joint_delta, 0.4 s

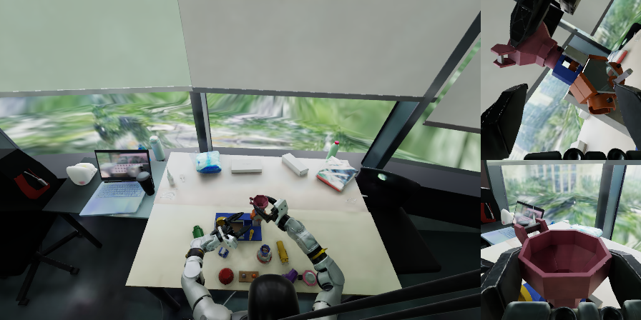R joints -69 -43 40 11 66 15 10, 422 8 263, 66 75 0, 75 -66 0, 60. L joints -61 46 -64 58 -3 -73 16, 377 67 192, 49 -83 26, -25 -43 -87, 69. Camera -73 66 1016, 70 4 -71, 6 -100 0

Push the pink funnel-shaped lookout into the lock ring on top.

R504498504506486492494459 L500500500500500500500501
